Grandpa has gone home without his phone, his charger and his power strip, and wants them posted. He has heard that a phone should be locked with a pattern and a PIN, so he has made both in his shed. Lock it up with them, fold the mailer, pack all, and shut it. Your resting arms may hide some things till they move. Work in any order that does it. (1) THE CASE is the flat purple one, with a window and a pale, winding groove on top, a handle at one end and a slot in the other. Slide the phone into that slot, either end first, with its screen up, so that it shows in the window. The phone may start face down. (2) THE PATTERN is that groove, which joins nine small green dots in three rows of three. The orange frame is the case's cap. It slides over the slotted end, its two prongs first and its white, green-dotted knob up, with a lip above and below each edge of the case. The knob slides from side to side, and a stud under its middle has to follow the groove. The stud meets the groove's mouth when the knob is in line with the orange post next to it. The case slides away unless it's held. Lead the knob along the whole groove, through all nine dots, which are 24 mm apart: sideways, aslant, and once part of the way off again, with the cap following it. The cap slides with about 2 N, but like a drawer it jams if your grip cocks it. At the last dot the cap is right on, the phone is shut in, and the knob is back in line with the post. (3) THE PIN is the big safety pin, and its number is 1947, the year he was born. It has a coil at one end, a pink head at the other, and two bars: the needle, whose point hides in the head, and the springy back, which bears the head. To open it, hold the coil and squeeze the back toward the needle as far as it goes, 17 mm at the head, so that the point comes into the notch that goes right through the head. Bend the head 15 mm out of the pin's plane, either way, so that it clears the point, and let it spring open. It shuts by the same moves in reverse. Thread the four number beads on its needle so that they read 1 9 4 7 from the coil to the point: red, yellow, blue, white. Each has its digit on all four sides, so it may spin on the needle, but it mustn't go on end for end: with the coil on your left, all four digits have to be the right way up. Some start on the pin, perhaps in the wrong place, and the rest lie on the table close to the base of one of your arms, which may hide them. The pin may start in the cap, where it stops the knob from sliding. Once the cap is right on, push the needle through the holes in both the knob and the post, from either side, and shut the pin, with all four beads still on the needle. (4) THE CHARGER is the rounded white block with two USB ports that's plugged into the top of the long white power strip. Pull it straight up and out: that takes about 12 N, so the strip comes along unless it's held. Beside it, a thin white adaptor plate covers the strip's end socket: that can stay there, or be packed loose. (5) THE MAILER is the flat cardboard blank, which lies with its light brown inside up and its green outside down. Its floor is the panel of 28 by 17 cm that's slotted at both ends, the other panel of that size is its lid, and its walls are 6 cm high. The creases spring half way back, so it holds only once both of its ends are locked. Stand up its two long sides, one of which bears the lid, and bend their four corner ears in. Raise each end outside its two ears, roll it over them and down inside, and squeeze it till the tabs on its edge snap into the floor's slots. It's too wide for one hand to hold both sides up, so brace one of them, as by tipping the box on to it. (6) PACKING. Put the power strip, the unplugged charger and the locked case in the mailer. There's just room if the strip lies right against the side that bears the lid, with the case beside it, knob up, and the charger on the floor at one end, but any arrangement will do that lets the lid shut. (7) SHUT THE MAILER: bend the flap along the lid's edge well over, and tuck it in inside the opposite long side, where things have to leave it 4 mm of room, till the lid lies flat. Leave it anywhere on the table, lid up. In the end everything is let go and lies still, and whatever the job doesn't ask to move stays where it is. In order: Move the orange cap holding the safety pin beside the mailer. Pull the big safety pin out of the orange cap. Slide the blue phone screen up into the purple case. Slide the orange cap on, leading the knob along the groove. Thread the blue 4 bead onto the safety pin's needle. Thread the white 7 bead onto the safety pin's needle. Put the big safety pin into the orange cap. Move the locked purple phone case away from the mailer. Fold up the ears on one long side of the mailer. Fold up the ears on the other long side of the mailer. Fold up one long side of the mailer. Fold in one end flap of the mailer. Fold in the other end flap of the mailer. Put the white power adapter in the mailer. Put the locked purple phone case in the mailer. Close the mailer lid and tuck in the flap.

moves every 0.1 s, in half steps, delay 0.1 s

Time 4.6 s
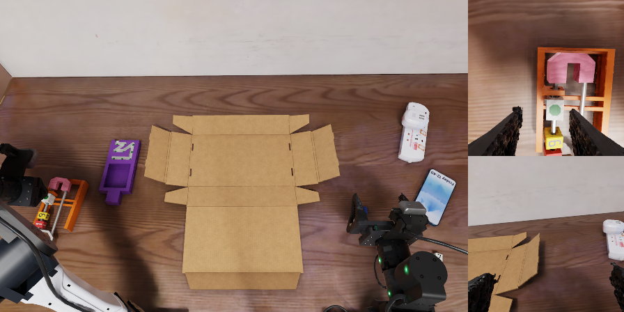C561 R579661314503509600600504497093 L379687329502594533600501491039

L510544490497502492500
L515544489496502491500
L517540493495502494500
L518536494495500494500
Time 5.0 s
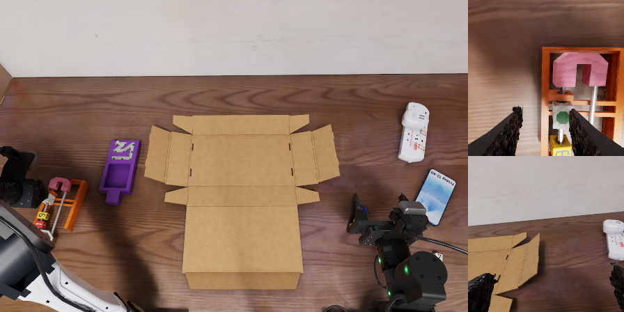C561 R579661314503509600600504497093 L378691329502594534600502491039

L520536493495500494500
L521542492495500494500
L521546492494500492500
L523546488491500491500
